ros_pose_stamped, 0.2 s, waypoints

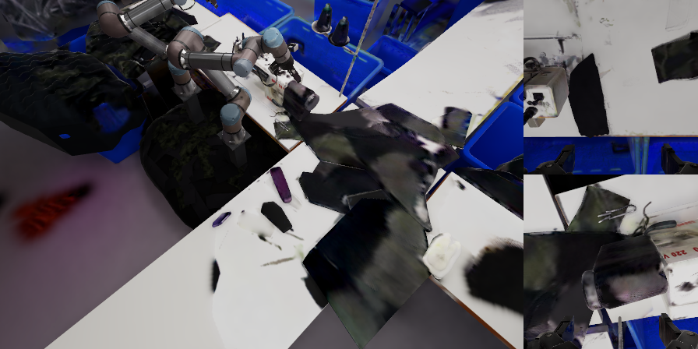R 336 -438 397, 46 -13 -88, 25 97 -2, 87. L 378 332 431, 49 0 -87, 2 100 0, 88. Camera -502 -1123 1360, 30 34 -89, 74 -67 -1
right_pose: {position: {x: 0.3365, y: -0.4379, z: 0.3974}, orientation: {x: 0.119, y: 0.962, z: -0.040, w: 0.243}}
right_gripper: {position: 0.0875}
left_pose: {position: {x: 0.3781, y: 0.3322, z: 0.4312}, orientation: {x: 0.009, y: 0.968, z: 0.000, w: 0.251}}
left_gripper: {position: 0.0876}

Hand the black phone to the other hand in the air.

right_pose: {position: {x: 0.2668, y: -0.5308, z: 0.3499}, orientation: {x: 0.241, y: 0.939, z: -0.066, w: 0.235}}
